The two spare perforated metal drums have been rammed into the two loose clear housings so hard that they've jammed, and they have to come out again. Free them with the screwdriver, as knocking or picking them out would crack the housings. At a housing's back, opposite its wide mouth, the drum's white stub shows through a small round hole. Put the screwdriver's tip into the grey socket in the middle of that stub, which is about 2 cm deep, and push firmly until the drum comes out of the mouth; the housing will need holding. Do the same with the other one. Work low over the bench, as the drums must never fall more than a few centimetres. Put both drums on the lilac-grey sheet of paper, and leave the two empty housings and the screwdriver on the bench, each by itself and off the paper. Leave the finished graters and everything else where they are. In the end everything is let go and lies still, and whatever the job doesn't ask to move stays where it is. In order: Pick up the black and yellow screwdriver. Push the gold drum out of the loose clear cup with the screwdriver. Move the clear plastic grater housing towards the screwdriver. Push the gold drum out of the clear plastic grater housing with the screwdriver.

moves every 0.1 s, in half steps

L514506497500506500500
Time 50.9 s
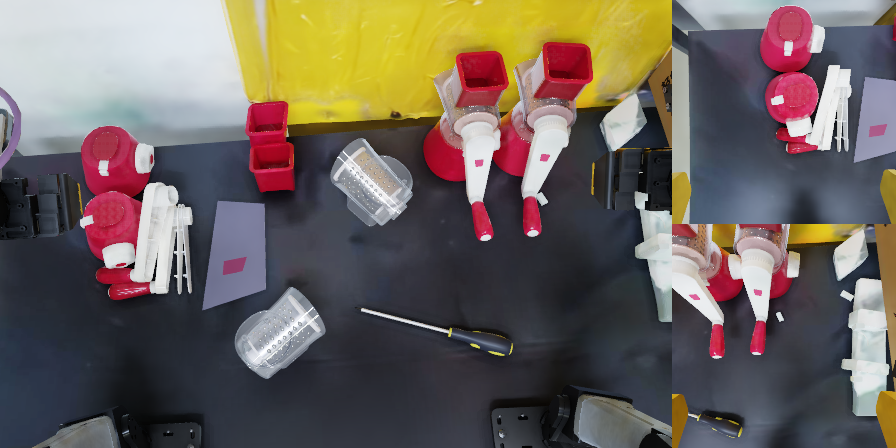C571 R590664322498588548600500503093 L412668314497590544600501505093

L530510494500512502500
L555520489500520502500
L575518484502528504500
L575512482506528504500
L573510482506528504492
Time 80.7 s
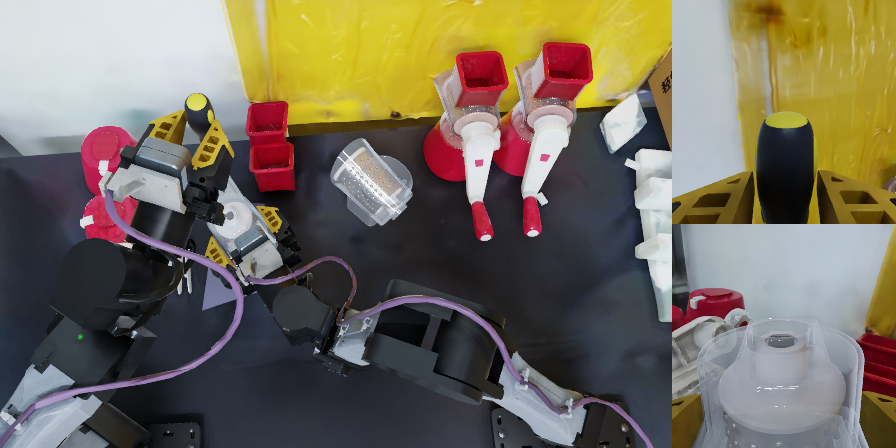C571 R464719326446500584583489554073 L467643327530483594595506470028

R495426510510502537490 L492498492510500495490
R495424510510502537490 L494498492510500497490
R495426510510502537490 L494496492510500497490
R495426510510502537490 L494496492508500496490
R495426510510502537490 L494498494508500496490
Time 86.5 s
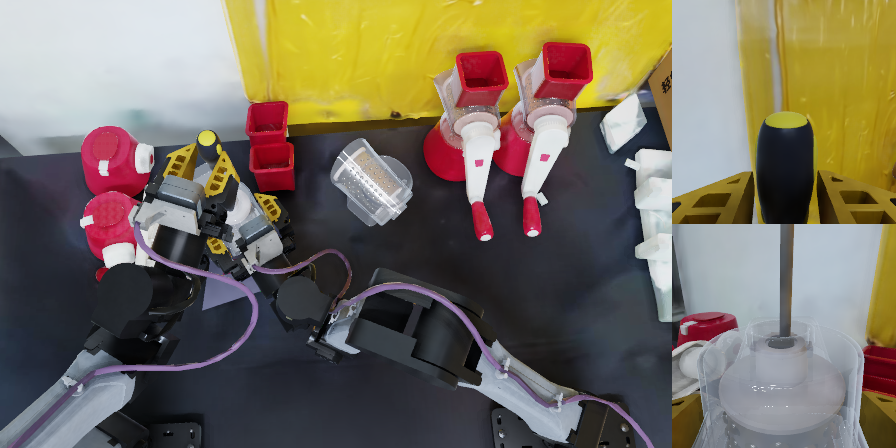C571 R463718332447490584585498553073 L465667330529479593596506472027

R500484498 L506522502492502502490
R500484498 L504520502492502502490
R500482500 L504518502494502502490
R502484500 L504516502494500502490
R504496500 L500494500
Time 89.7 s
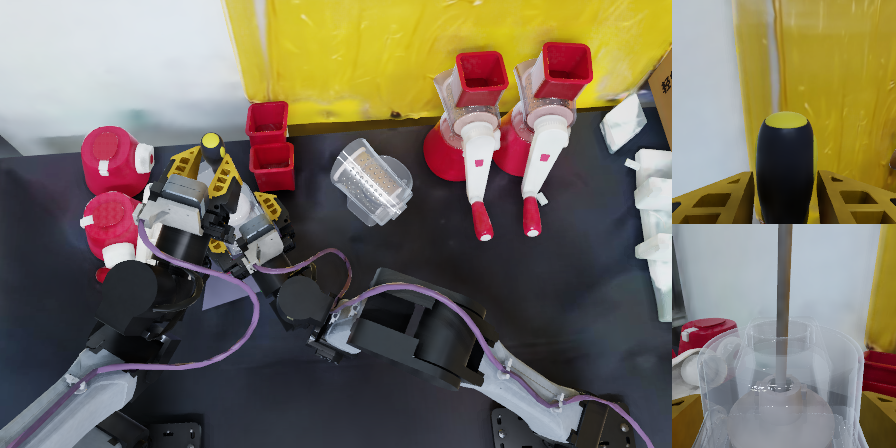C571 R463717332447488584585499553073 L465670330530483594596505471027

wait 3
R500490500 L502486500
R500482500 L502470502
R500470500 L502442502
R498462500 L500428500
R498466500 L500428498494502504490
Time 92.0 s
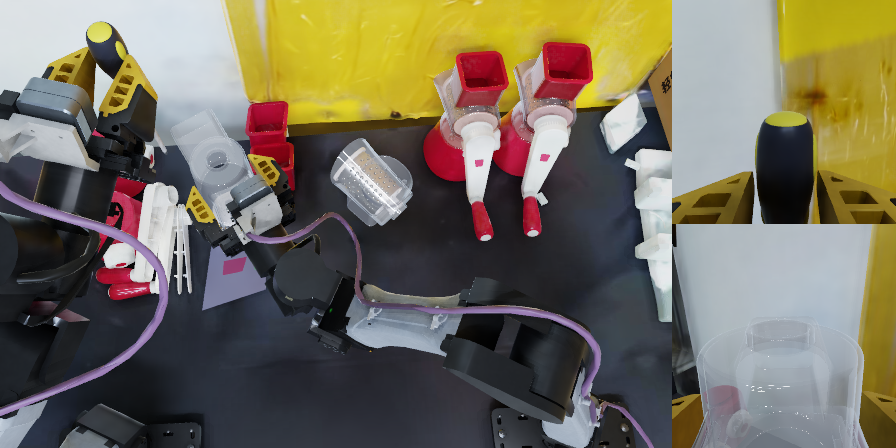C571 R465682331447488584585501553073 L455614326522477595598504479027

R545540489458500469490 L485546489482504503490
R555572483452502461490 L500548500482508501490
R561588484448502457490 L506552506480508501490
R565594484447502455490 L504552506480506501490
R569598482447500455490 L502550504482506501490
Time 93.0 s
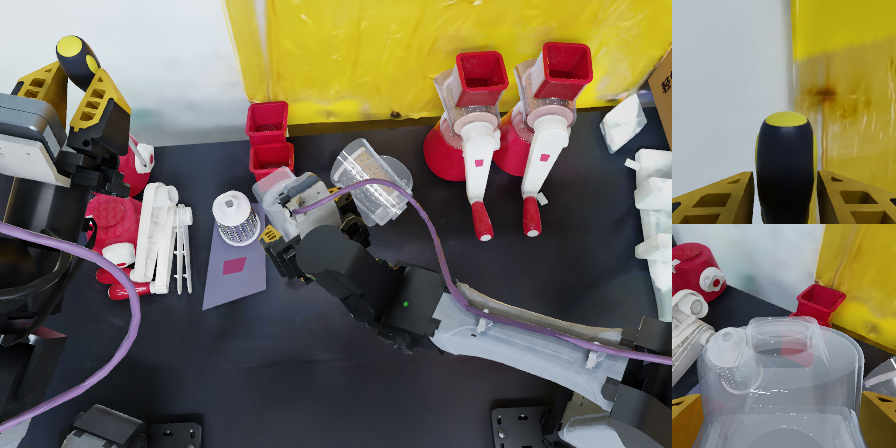C571 R489697322454553571583497556073 L449613323520478595598504481027

R574564460446500463490 L500552506482504501490
R573548458448502467490 L500552506482506499490
R571534454450502469490 L500552504482506499490
R575528450450504469490 L500552504482506499490
R579526447448504467490 L502552504482506499490
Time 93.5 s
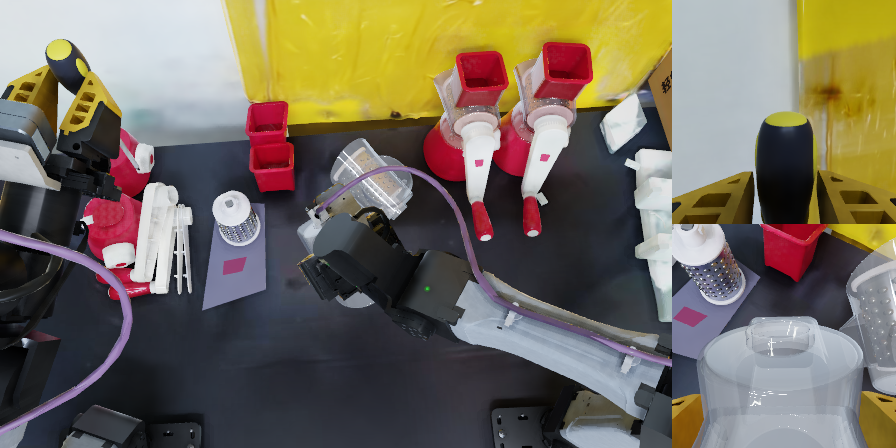C571 R502705314466579551582499557073 L447613322519478596598504481027

R585522443448504465490 L502552504482506499490
R590520439446504463490 L502554506482504501490
R596516438446504461490 L502554506482504501490
R600512436446504461490 L500554506482504499490
R577508450460504468490 L502552508482504499490
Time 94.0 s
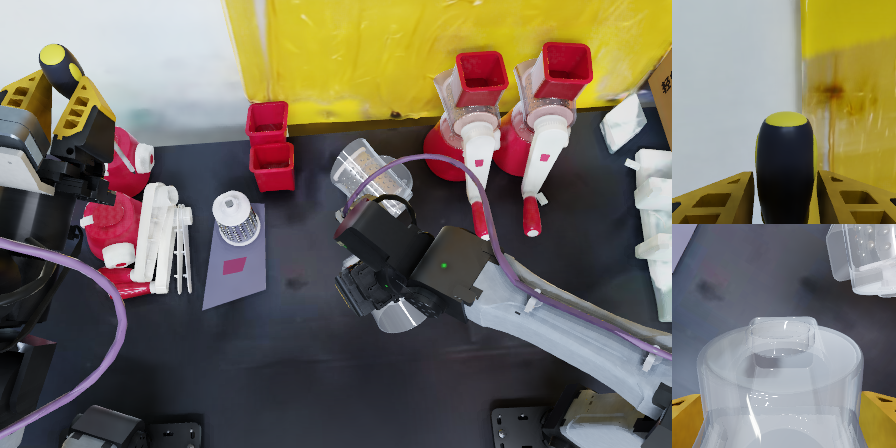C571 R516708306482595527583500556073 L446614321518478596598504482027

R581506449460502468490 L502552508482504499490
R587500447458500465490 L502552506482506499490
R575498458464500470490 L504552506482506499490
R581498459462498470490 L502552506482506499490
R585502455456494469490 L504552506482506499490
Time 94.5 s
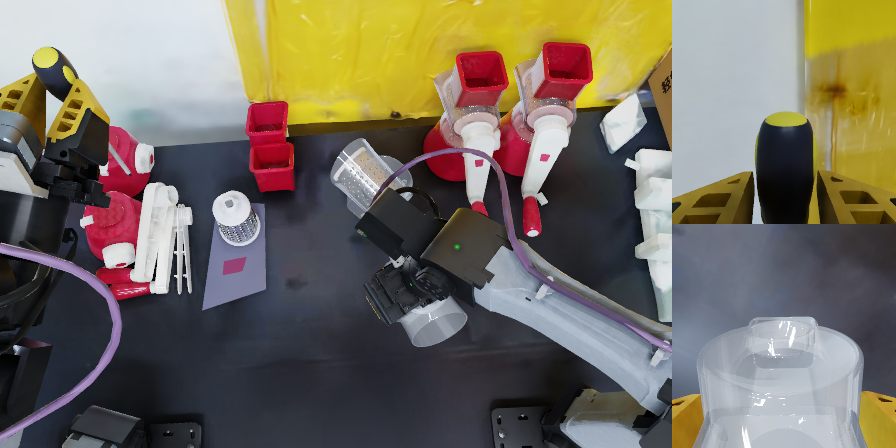C571 R527709301493599511585500553073 L444614321518478596598504482027

R581518457458494471490 L500552506482504499490
R568532460461494474490 L500554506482504499490
R546546465469492478490 L500552506482504499490
R538558464473494478490 L502552508482504499490
R532560470477494481490 L504552508482506499490
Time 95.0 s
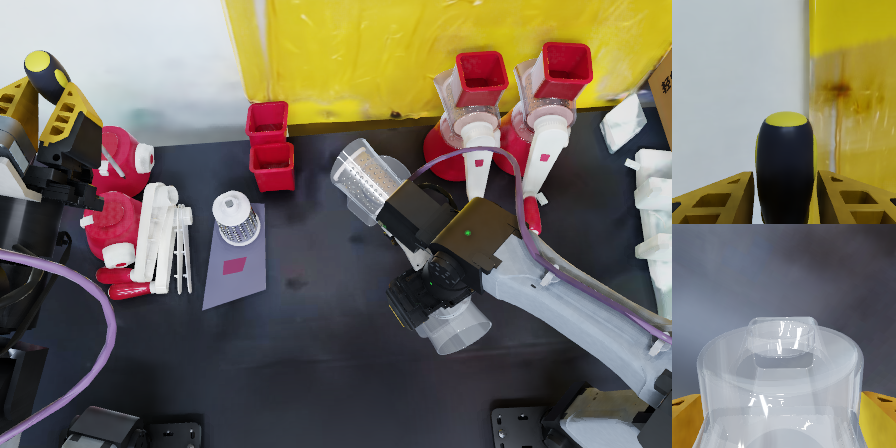C571 R534713298498600500584501554073 L443614320517478596599504483027

R523550479481496483490 L506552508482506499490
R519544485483496485490 L504552508482506499490
R519542485485498485490 L506550508482506499490
R521544483483498485490 L504552508482504499490
R523544483483498483490 L506552508482504499490
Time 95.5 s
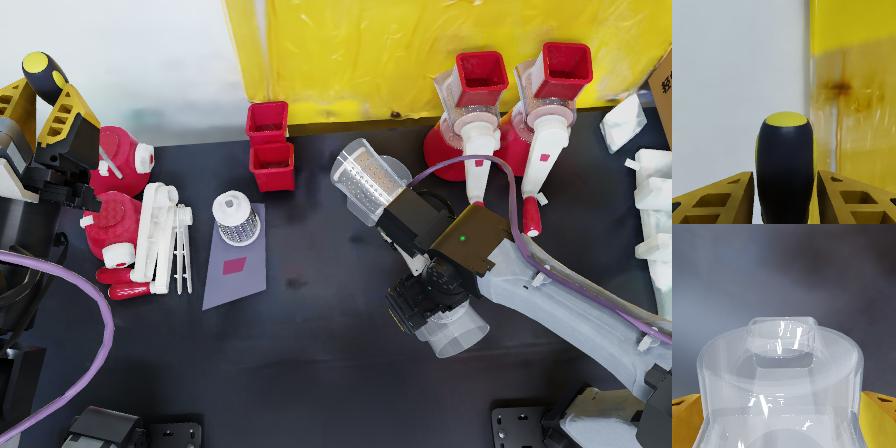C571 R534718297498600499584502554073 L442615320517479596598504483027

R521540483483498483490 L504550508482504499490
R521538483483498483490 L504550508482504499490
R523538481483498483490 L504550508482504497490
R523534481483498483490 L506550508482504497490
R525530479483498483490 L506548508484506497490
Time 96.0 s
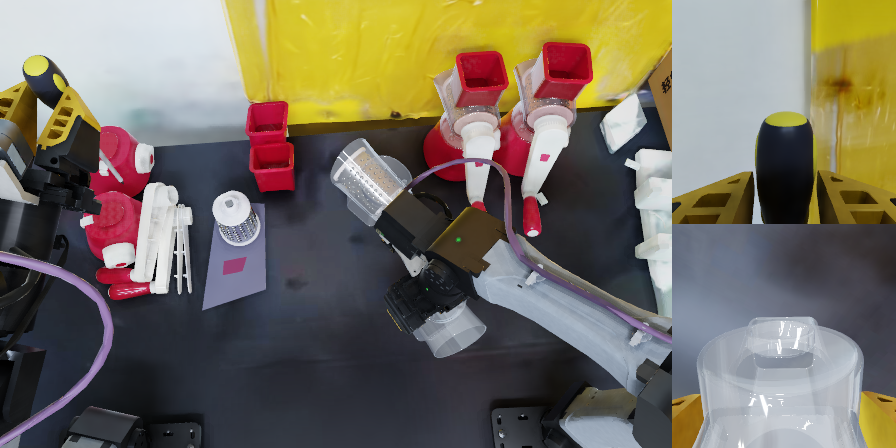C571 R534720298498600500584502554073 L442616320517481597598503483027

R525526479483498483490 L506544508484504499490
R525526479483498483490 L504530506490504499490
R525526479483498483490 L504512502
R525524479483498483490
R525522479483498483490
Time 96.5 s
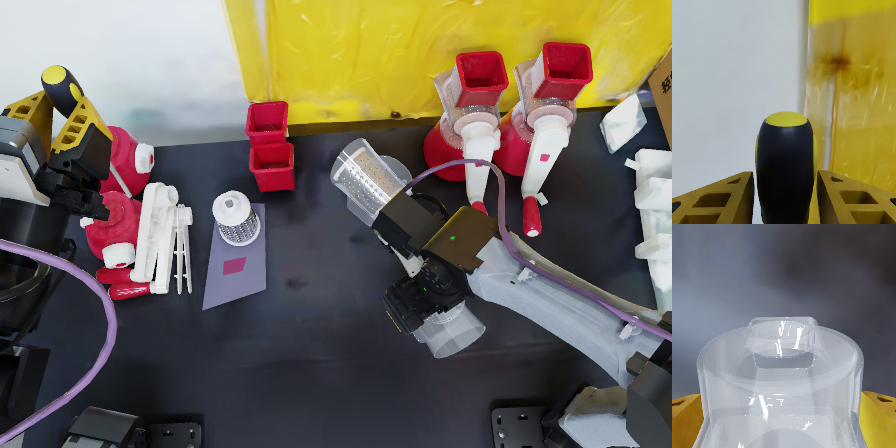C571 R534722298500600498584501555073 L443622321519487597598502481027

R523512481487498487490 L498496498
R523510481489498489521 L498496498
R521508481489498489521 L498496500
R521508481489500487519 L498496500
R511502489494500494500
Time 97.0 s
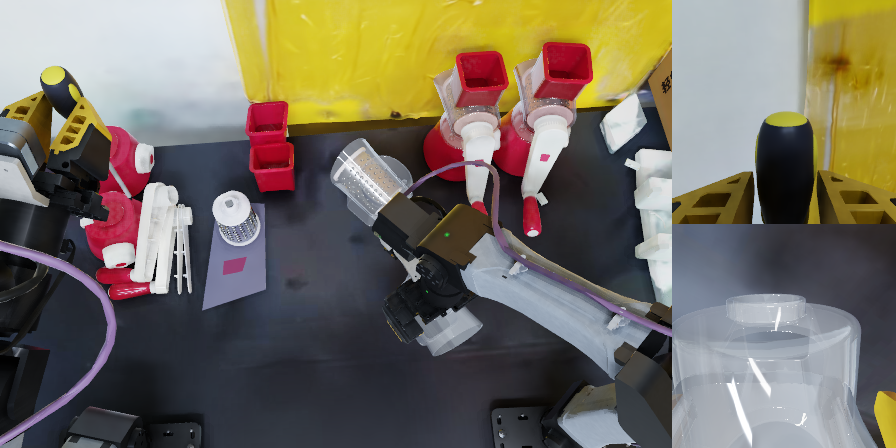C571 R537724295506600492583500555092 L443621321519486597598501481027

R502496498
R498496502
R496496504
R496496504
R496496504 L500496500
R496496504 L500496500
R496496504
R496496504
R496496504 L500496500
R496496504
R496496504
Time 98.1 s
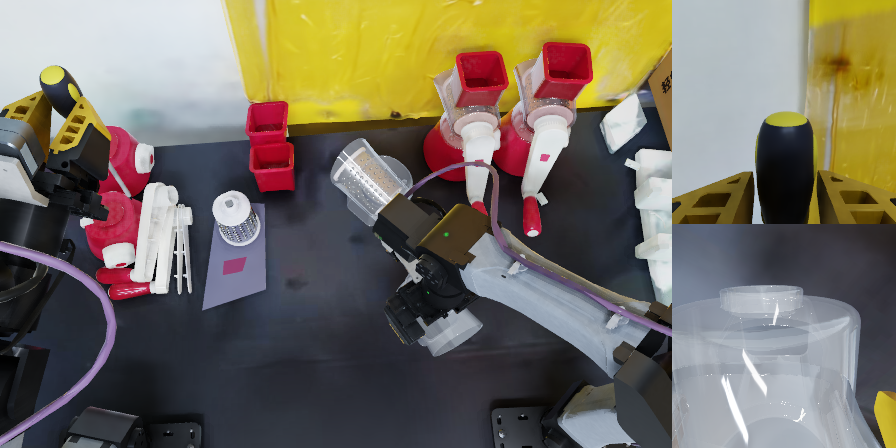C571 R537724295507599491583500555092 L443621321519486597598501481027

R496496504
R498496504
R498498504
R498500504
R498500504
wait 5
R498490502
R498480502
R500454502504500504500
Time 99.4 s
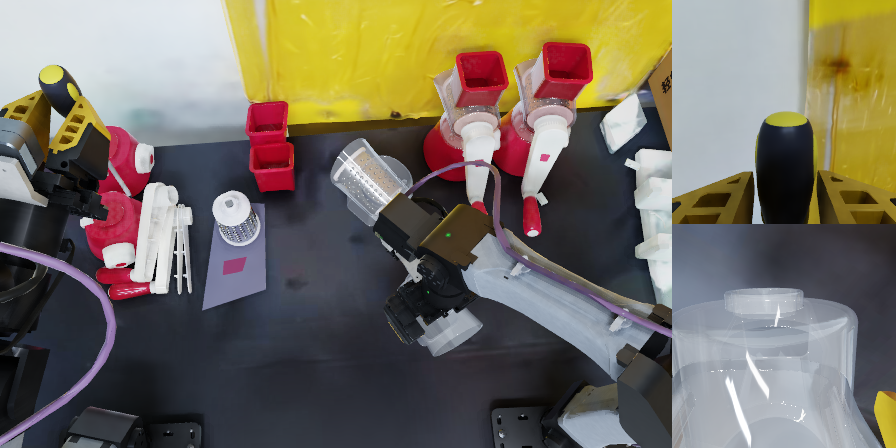C571 R537723295506600492583500555092 L443621321519486597598501481027

R500428504506500504500
R504406500506500504500
R510400497502500502500
R517404489498500500500
R521406485496500498500
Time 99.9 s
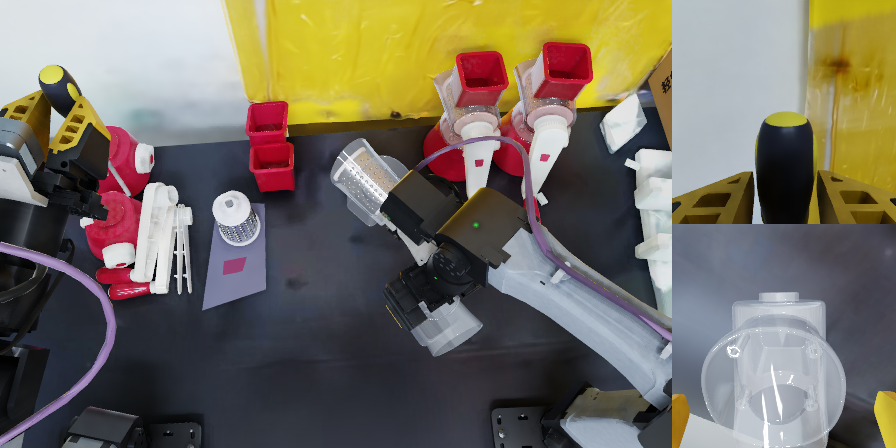C571 R534706298498600499584502555092 L443621321519486597598501481027

R519412491498498498500
R514414501500496500500
R504436526502490500500
R493456548504486500500
R489482551502484496500
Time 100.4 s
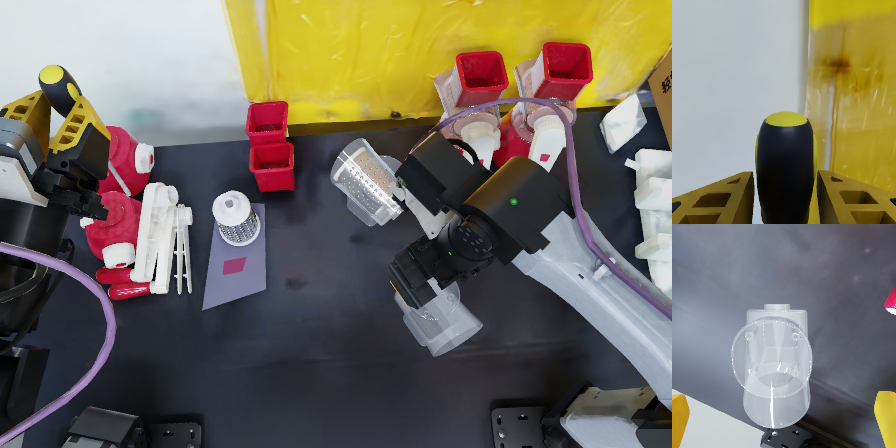C571 R533691304492600506582503557092 L443621321519486597598501481027

R482500561502482496500
R478504569504480496500
R471500582508480500500
R476502569508482500500
R474506571508482500500
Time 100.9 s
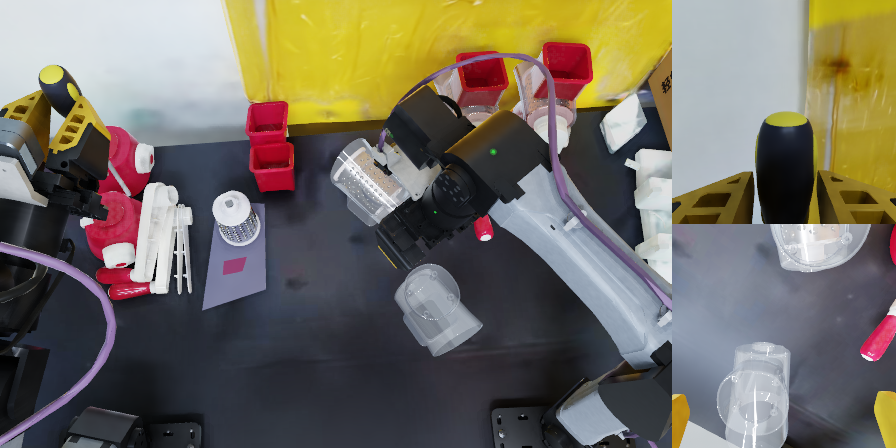C571 R529690316491599508577502564092 L443621321519486597598501481027

R469506578510482503500
R463504592512482503500
R470508574510484503500
R472522560510486503500
R477530549508488502500
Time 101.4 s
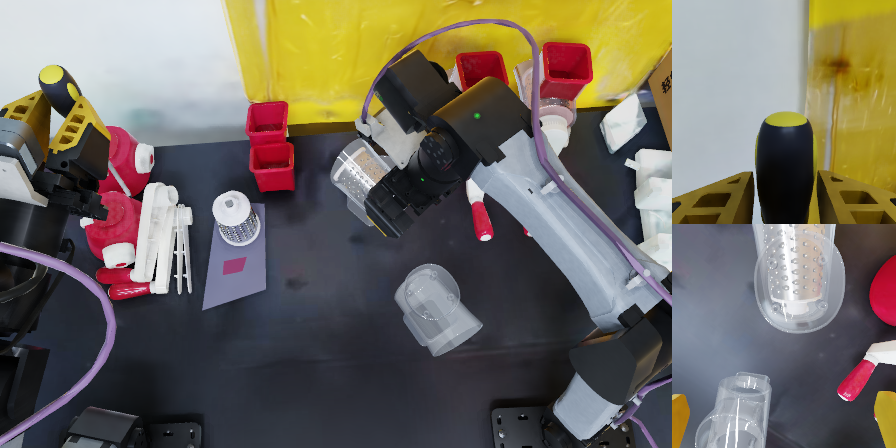C571 R525690327488599512572500569092 L443621321519486597598501481027

R475534549508490502500
R477540547504492500500
R479540543504494500500
R484532533
R486530527
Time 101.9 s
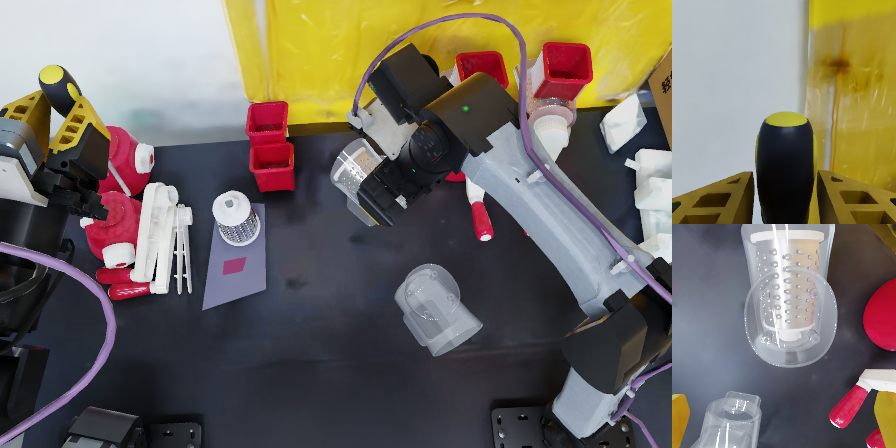C571 R523693332486598515570499572092 L443621321519486597598501481027

R489534521
R491540518
R493546516
R493548514
R493542514
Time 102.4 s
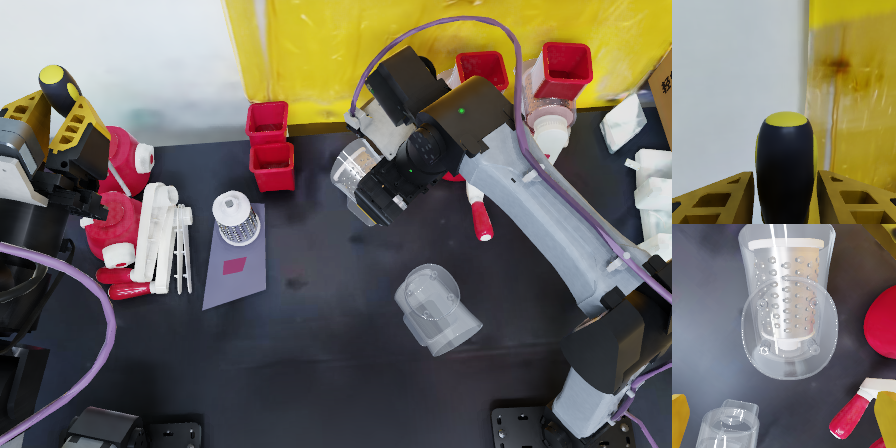C571 R522696333486598516570498572092 L443621321519486597598501481027

R493536514
R493530514
R495530512
R495530512
R495530510496498496500
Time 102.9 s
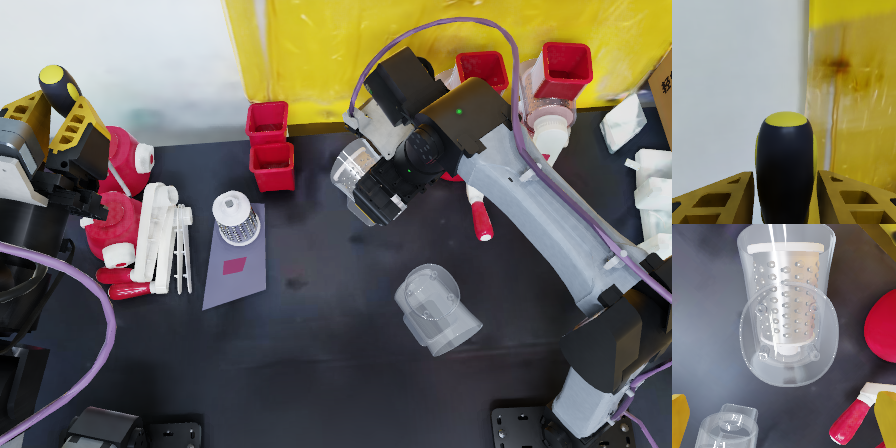C571 R521697334486598516569498572092 L443621321519486597598501481027

R498528508496498496500
R500518504
R500506502
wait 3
R500506502
R498512504
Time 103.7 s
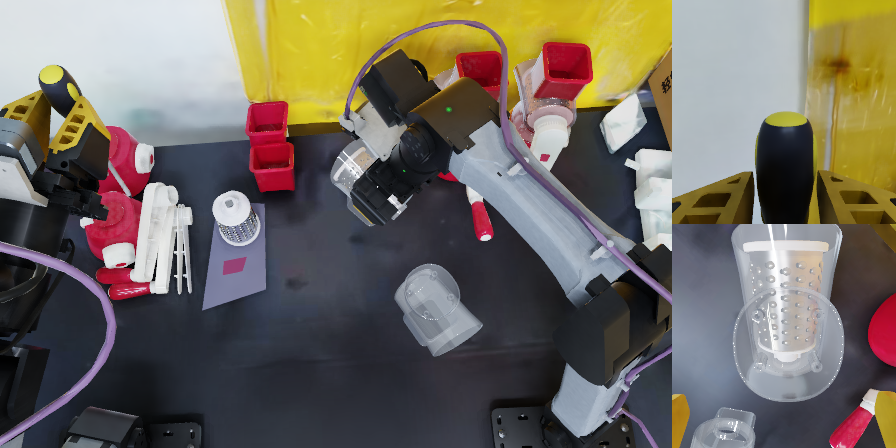C571 R521700335487598515569498573092 L443621321519486597598501481027

R496530506
R496546508
R493560512
R491564516
R489560519502502504500
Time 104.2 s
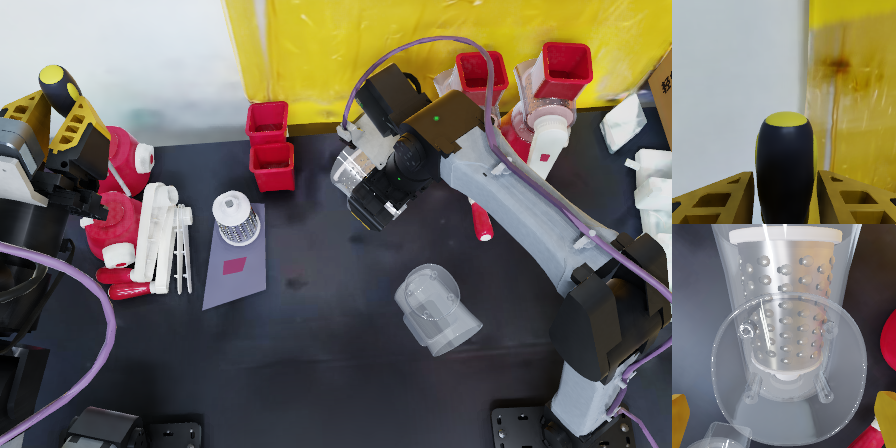C571 R520710336488598513569499573092 L443621321519486597598501481027

R487552519
R487540517504502504500
R489532515
R491528512
R492526508
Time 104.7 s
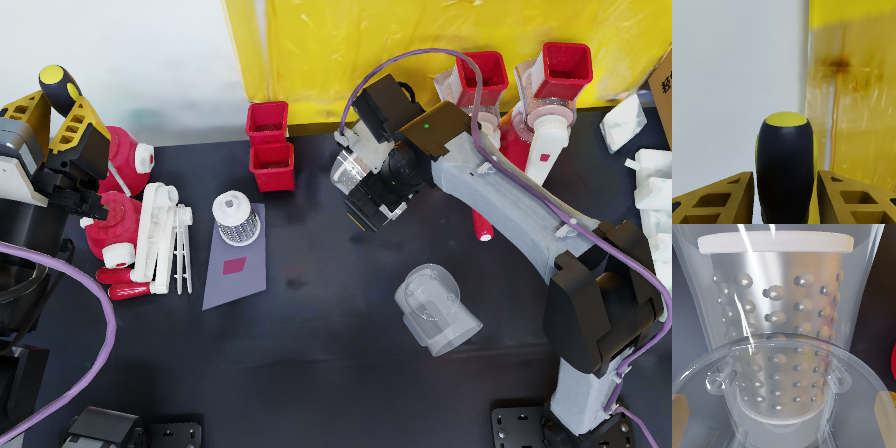C571 R519717338487598515569498572092 L443621321519486597598501481027

R494524506
R494524506
R496516504
R496518502
R498518502
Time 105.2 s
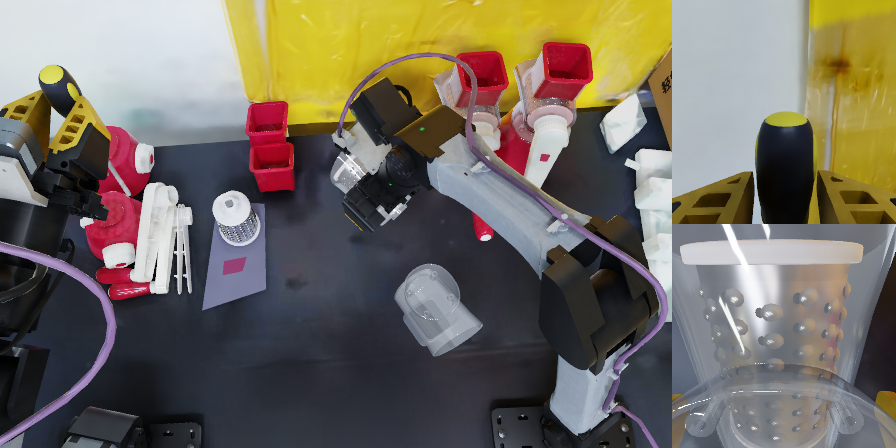C571 R519720339487598515569498572092 L443621321519486597598501481027

R498518500
R498514500
R500510498
R500506498
R500506498
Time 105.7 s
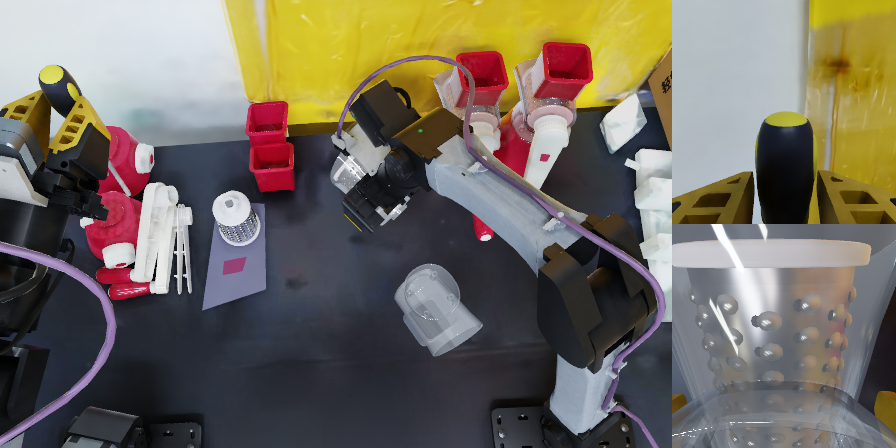C571 R518722339486598515569498572092 L443621321519486597598501481027

R500506498
R500506498
R500504498
hold
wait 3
R500500498500500502460
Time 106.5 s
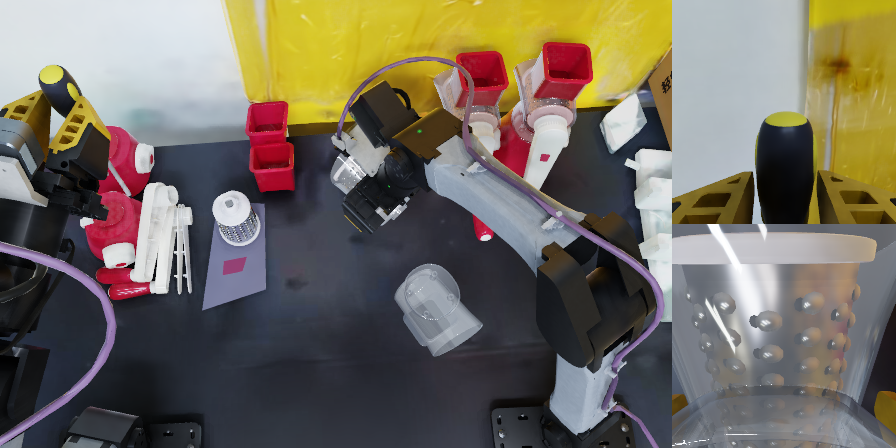C571 R518723339487598515569498572083 L443621321519486597598501481027

R500500498500500502460
R500500500500500502460
R500500500500500500460
R500500500500500500460
R500500500500500500460
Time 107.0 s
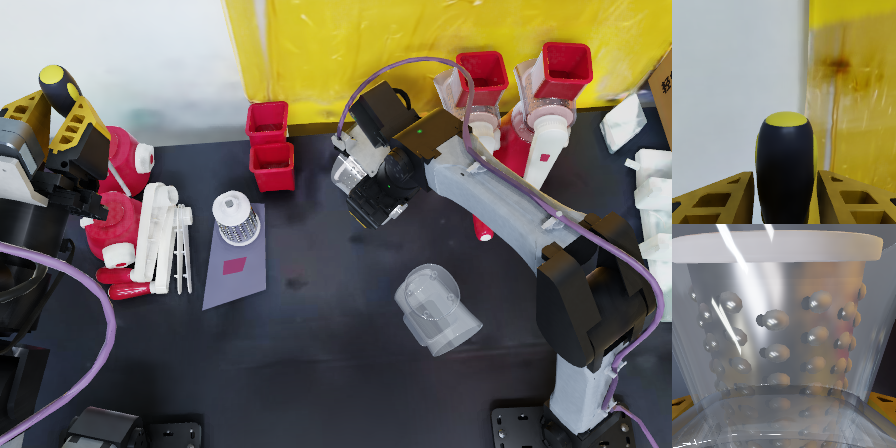C571 R518723339486598515569499572073 L443621321519486597598501481027

R500484500
R500468500
R495442486500506500490
R488416471500512502490
R475414448502522502490
R462414432506530504490
R460418426510530507490
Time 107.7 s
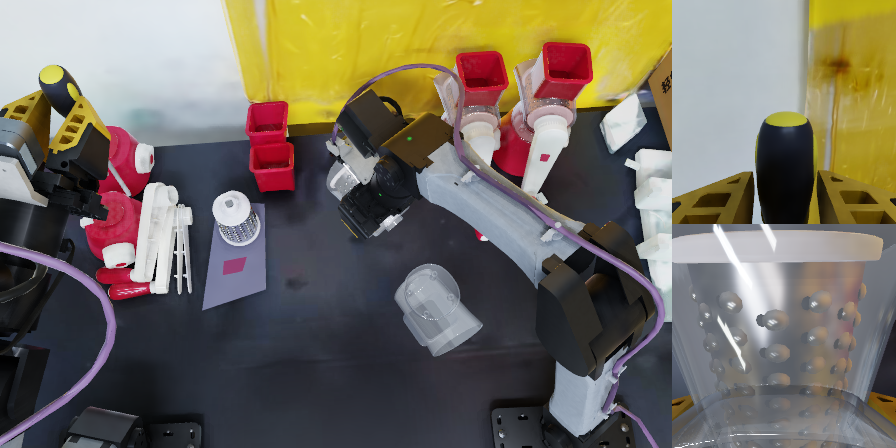C571 R515719332489599512575500566073 L443621321519486597598501481027

R467426420510536507490
R477442418506542504490
R480452423506544500490
R477456418506544500490
R477454417506546502490
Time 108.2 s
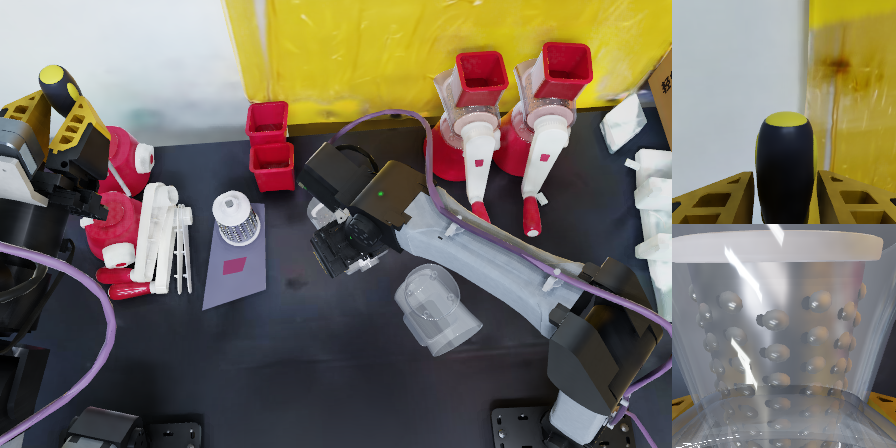C571 R508716316491599514587500550073 L443621321519486597598501481027

R483452421508546502490
R483450421508546504490
R485450421508548502490
R487452421508546502490
R487456419508546502490
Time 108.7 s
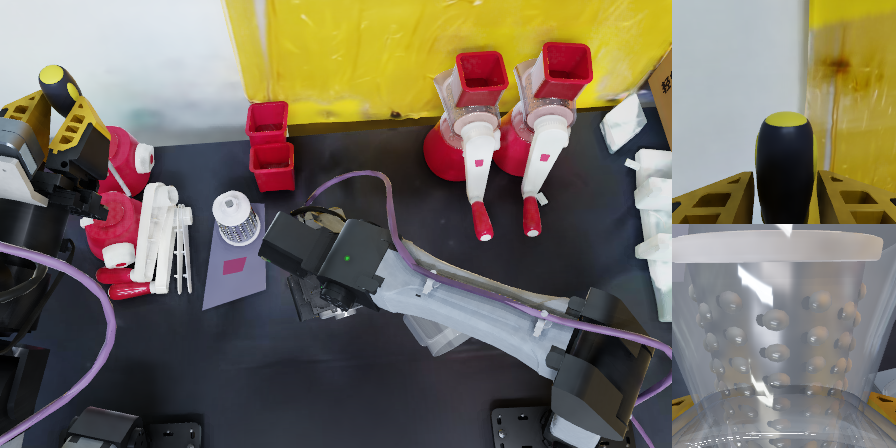C571 R502715301495599515595500531073 L443621321519486597598501481027

R485456421508548502490
R490454435510542503490
R493470453510536503490
R494484470510532503490
R497500486510524503490
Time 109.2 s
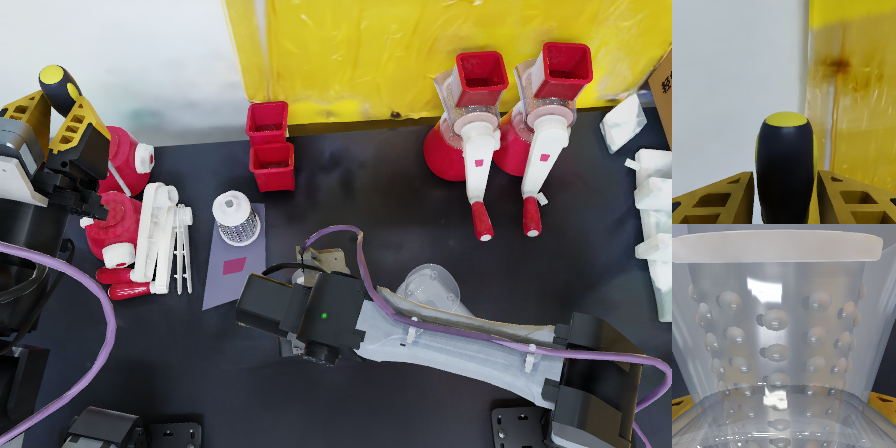C571 R498715286498599515600501509073 L443621321519486597598501481027

R500512496510514501490
R502520502510508501490
R500514506510504501490
R494508506510502503490
R492504506510502503490
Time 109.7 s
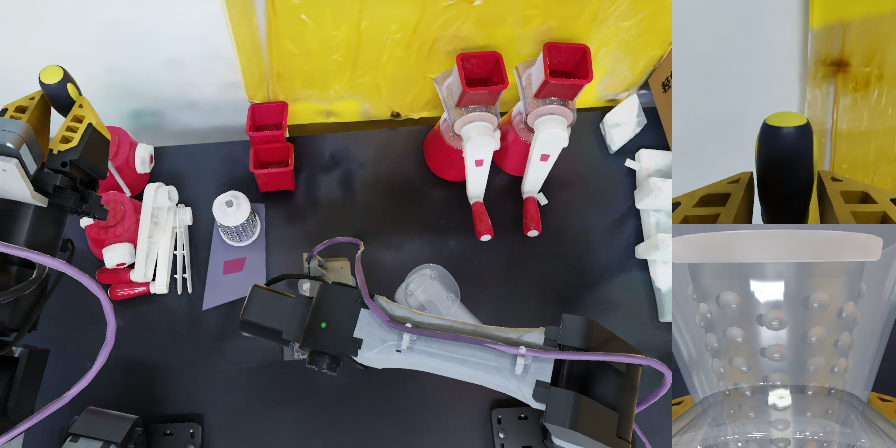C571 R499720285499599516600501504073 L443621321519486597598501481027

R494506506510500501490
R496508506510500499490
R498506506508500498490
R498504504508500498490
R498500504508500500490
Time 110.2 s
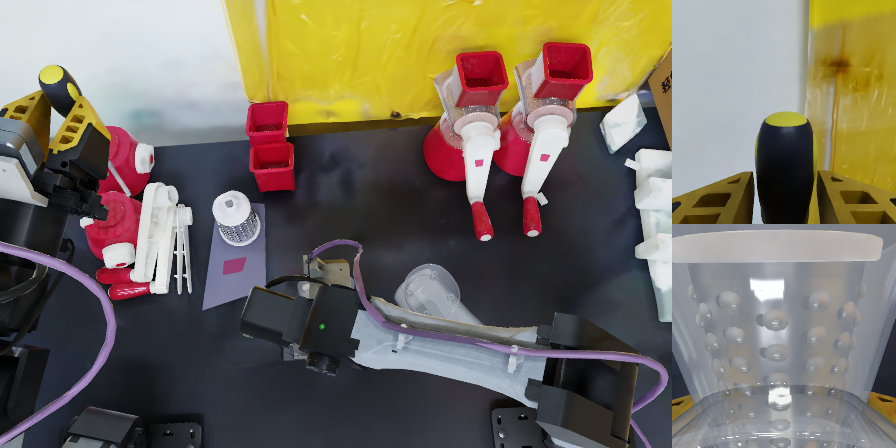C571 R499722286499599516600501504073 L443621321519486597598501481027

R500500504508500498490
R502500504508500498490
R502500504508500498490
R502500504506500498490
R502500504506500498490
hold
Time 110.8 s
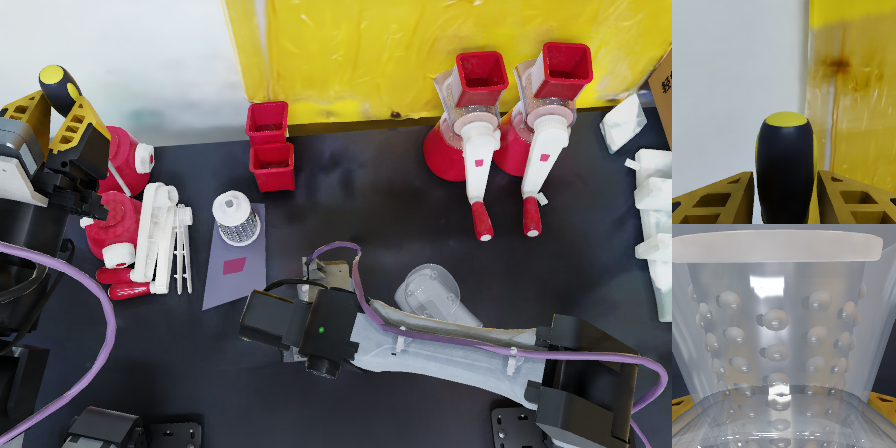C571 R499723285499598517600500505073 L443621321519486597598501481027

hold
hold
R502500502504500498520
R502498502502500498520
R502498500502500498518
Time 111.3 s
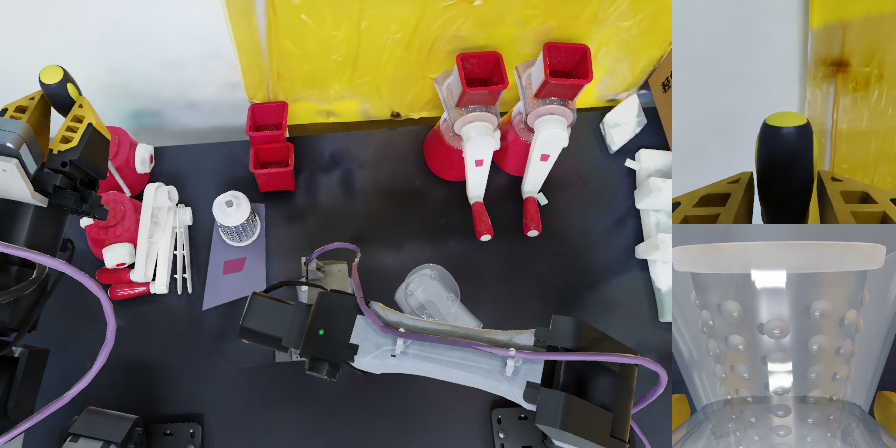C571 R498723286498598520600501505091 L443621321519486597598501481027

R502496500
R502496498
R500496498
R500496498
R500496498
R500496498
R500496498
R500496498
R500496498
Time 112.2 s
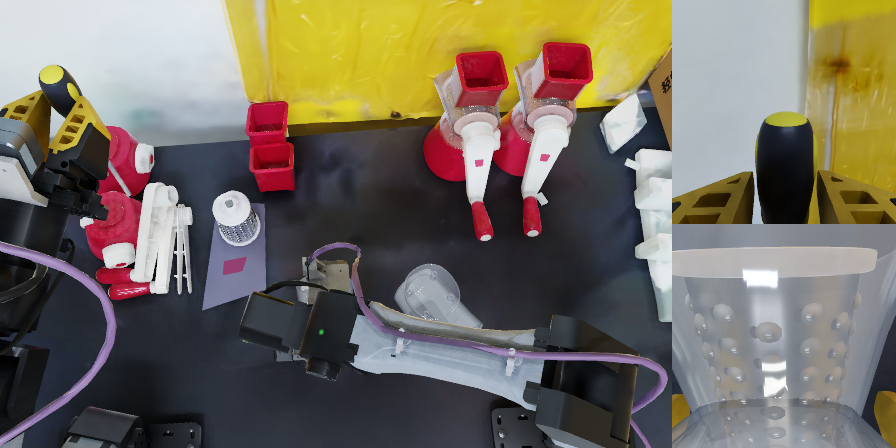C571 R499723286499598520600500504091 L443621321519486597598501481027

R498496498
R496496500
R496498500
hold
hold
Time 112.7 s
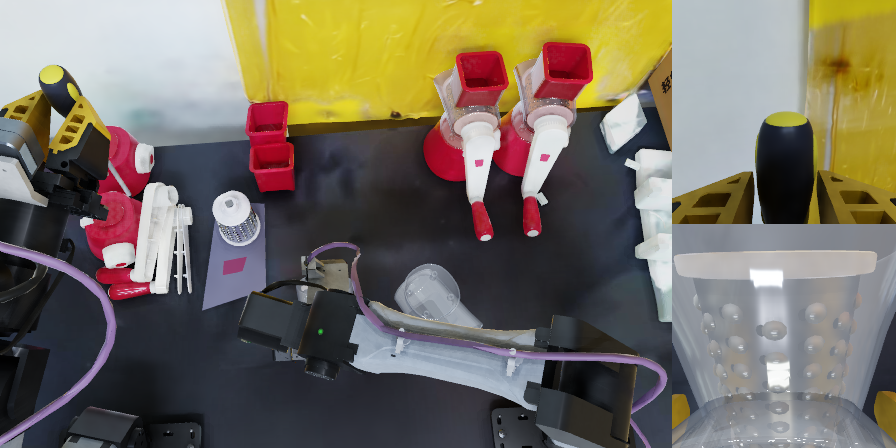C571 R498722286499598520600500504091 L443621321519486597598501481027

hold
R500492496
R500482494
R501456490
R501434488
R505416484
R511408483
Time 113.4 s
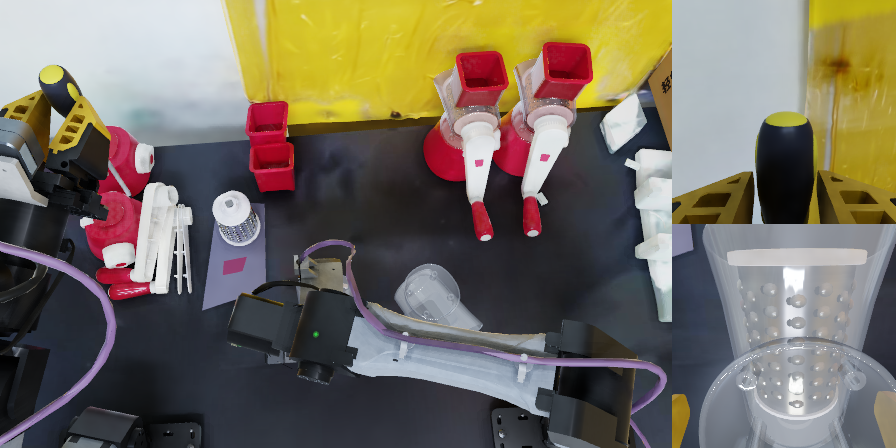C571 R496715285498598520600501505091 L443621321519486597598501481027

R517402479
R521398479
R523400479498500500500
R525408479498496498500
R527430484498486494500
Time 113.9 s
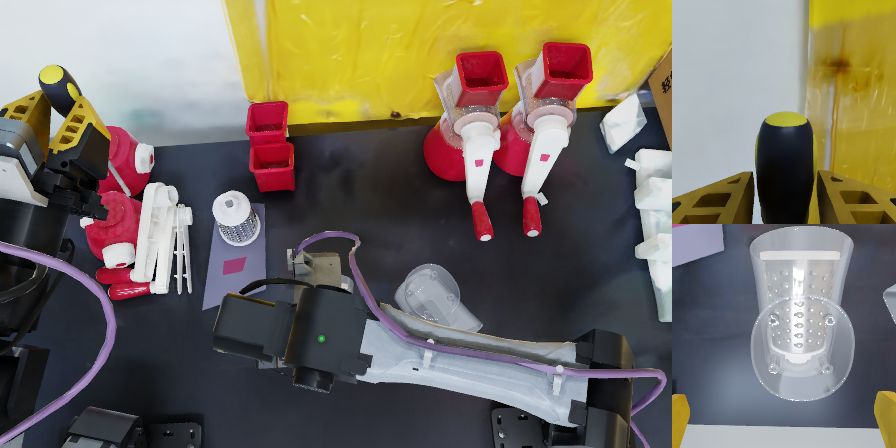C571 R495698282497598520600502506091 L443621321519486597598501481027

R527450486499474490500
R525474491501460486500
R520486493501450486500
R512490497501444486500
R508490498501440488500
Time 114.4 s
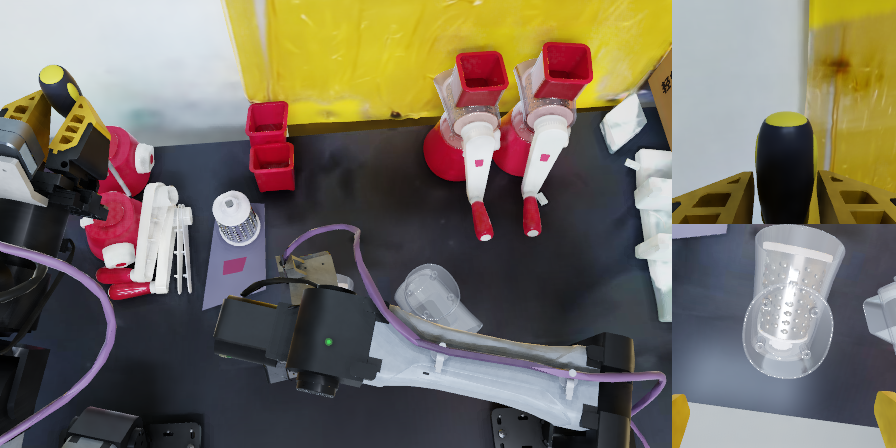C571 R498693280500598520596495527091 L443621321519486597598501481027

R506490498501438488500
R504492500501436488500
R504492500503436490500
R502494500503436490500
R502494500503436490500
